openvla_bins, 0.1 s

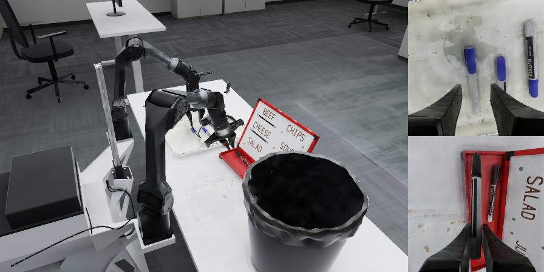R 96 37 1234, 32 70 64, 83 -53 17, 13. L -37 -65 1493, 7 86 51, 96 -20 20, 35. Camera 840, -1 -83 -55

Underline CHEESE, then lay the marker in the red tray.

132 138 132 127 127 128 25 127 128 131 129 125 128 93
